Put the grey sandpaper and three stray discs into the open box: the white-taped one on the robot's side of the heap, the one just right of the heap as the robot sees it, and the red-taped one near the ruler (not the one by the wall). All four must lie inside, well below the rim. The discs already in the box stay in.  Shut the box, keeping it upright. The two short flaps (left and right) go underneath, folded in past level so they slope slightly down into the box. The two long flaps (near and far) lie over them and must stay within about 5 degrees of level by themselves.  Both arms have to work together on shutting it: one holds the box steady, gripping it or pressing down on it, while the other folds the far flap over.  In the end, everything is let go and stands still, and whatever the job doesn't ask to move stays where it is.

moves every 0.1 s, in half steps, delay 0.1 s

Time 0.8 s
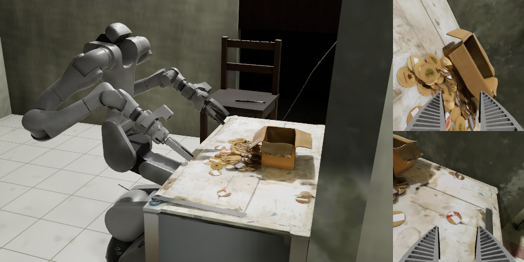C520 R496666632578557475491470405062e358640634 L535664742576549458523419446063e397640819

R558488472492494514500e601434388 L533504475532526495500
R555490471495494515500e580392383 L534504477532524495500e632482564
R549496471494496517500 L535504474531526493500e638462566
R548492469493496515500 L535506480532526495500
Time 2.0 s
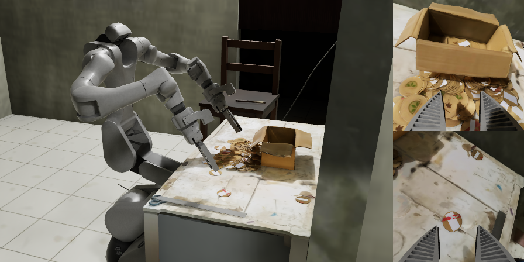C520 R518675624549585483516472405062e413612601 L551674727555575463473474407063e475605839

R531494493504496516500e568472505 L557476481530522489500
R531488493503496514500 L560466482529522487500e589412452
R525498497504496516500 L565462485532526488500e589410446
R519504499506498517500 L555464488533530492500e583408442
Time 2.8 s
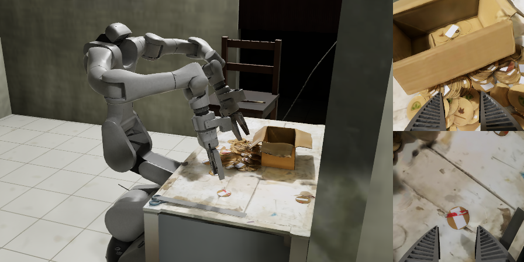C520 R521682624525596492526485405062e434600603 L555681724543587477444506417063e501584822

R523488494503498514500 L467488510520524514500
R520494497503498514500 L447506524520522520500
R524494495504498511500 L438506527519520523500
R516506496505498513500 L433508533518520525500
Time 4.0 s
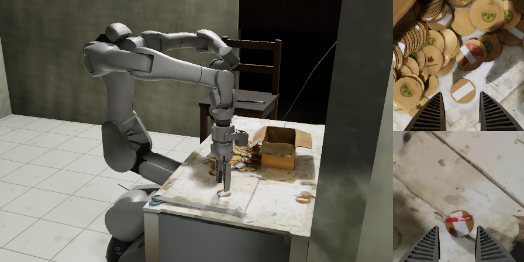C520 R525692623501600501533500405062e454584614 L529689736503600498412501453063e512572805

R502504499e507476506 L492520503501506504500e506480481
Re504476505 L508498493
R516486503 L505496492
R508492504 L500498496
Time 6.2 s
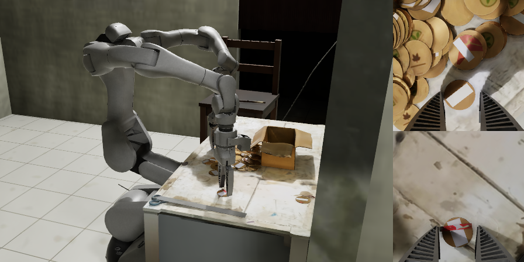C520 R527698623501600501533500405062e457580617 L527698736499600499410499456063e514568799

R510498503 L505498496
R503500503 L502502499
R501502502 L502504499e501486487
R500504500 L502506499e501482485
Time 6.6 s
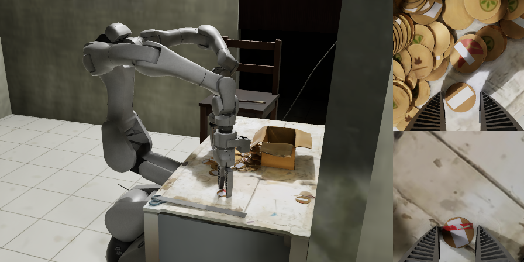C520 R527698623501600501533500406062e458579617 L528698736500600499410499456063e514566798

R500506500 L505502496
R497508499e505492507 L503504497
R497506499e504492505 L504504499
R500500500 L500500500
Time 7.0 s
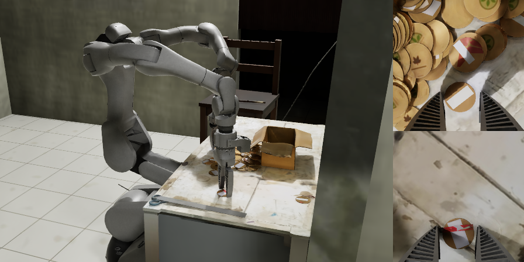C520 R527698623501600501533500405062e458578618 L527698736500600499410499457063e514564797

R500500500
R497492499 L500498500
R497492499
R498496501
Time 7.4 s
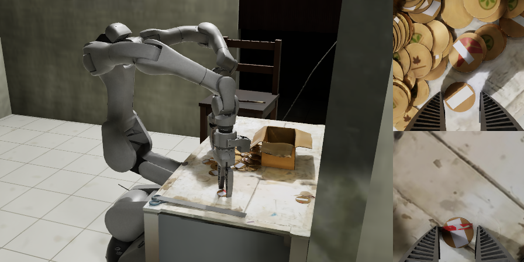C520 R527698623501600500533500406062e458577618 L527698736500600499410500457063e513564797

R496500501
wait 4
L500502500
R500502500 L500502500503500501500
L500504500
R499504498 L501504504
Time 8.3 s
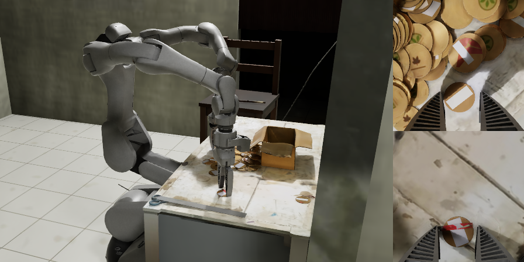C520 R527698623501600500533500406062e458577618 L527698735500600499410500456063e513564796

L500504504e499488492
L500504504e499488492
hold
hold
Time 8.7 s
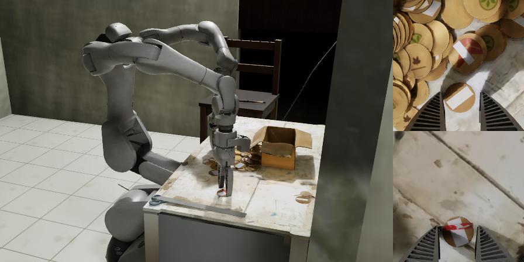C520 R527698623501600500533500406062e458577618 L527698735500600499410500456063e514562795

hold
hold
hold
hold
hold
hold
R500502500
hold
R500502500
hold
hold
hold
hold
hold
hold
hold
hold
R500502500
hold
R500504500
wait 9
R500502500500502500495 L501502502500502500495
R500502500500502500495 L501502502500502500495
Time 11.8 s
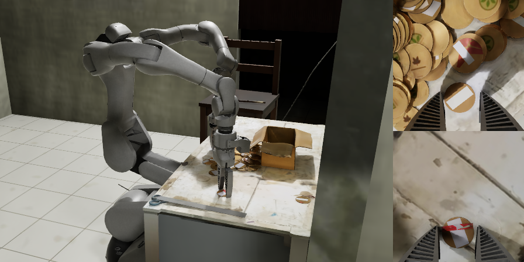C520 R527699623501600501533500406062e458577618 L527698735500600499410500456063e514562795

R501504502500500500492 L499502503500500500492
R499504503501500502492 L499500503500500500492
R499500503501500502492 L501500502500500500492
R497500503500500500492 L501500502500500500492
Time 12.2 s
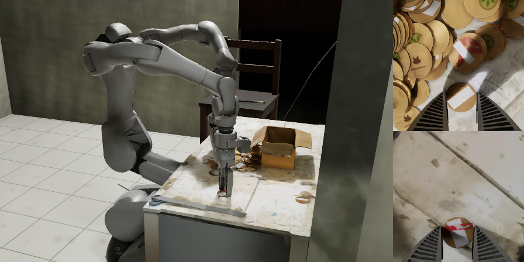C520 R527699622501600500532500405051e458578618 L527698736500600499410500457051e513562796

R498500505500500500495 L501500502500500500492
R498500505500500500495 L500500500500500500495
R497500503501500502506 L500500500502502499495
R497500503 L500500500502502499506
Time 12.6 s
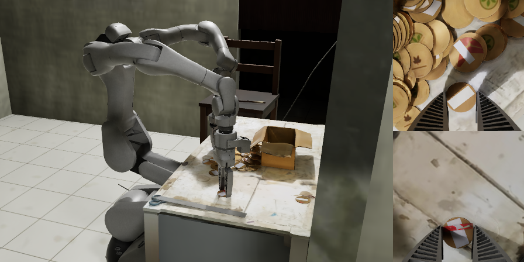C520 R527699622501600500532499405050e458578618 L527698736500600499410499456050e513562796

hold
hold
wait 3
R501480504501500497508
R504462505
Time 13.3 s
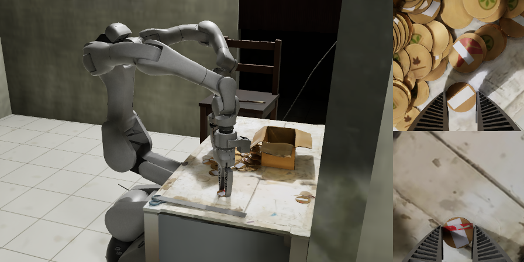C520 R527698623500600500532500405050e458577618 L527698736500600500410500457050e514562795

R520428520504504492500
R534404539505508485500
R543400546506508483500
R546404549506508483500
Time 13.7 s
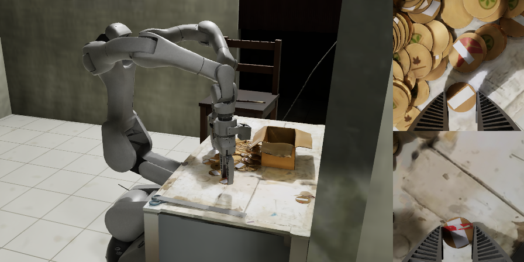C520 R529687627505600502530500404051e456571617 L527698736500600500410500457050e514562795

R555420561506508483500
R561434571506508483500
R571450582505506483500
R575458587505506485500
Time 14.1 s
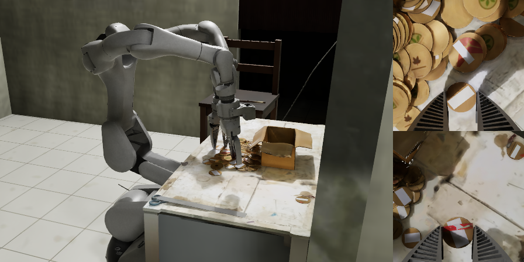C520 R539672638516599506523502403051e455565617 L527698736500600500410500457050e514562795

R576462591505506485500
R574466590505506483500
R573472593507506485500
R573476593507506485500e531522533
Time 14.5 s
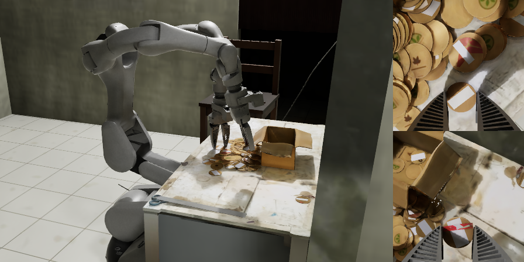C520 R555664658528596508519503402051e461563625 L527698736500600500410500457050e514562795

R573482593505508485500e535532536
R566496593506508487500
R570498596508506486500
R572498597508506486500
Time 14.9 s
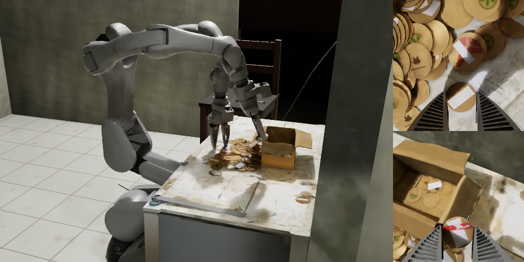C520 R570661676538592510514505401051e468568633 L527698736500600500410500457050e514562795

R568504592506508487500
R564510592506508487500e532554558
R555522580507506489500e526562554
R545544558504504492500
